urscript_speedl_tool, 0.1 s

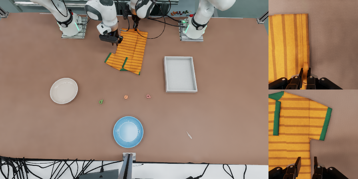R -141 843 655, 0 100 1, -98 0 22, 31. L 23 905 861, -1 100 0, 22 0 97, 12. Camera 930, 1 95 32, 100 -1 0

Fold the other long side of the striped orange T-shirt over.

speedl(in_tool([0.000, 0.000, 0.000, 0.00, 0.00, 0.00]), a=5) # right
rq_move(166) # right
speedl(in_tool([0.001, 0.002, 0.004, 0.00, 0.00, 0.00]), a=5) # left
rq_move(255) # left
